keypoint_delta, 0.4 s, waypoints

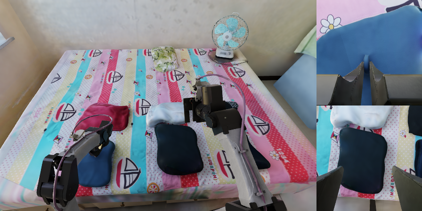R 161 539 448, -12 61 78, 99 0 15, 84. L -374 813 396, -70 70 11, 23 8 97, 10. Camera 894, 0 73 68, 100 1 0

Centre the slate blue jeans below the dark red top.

R500500500496500499504500501 L499529505493492500499496518
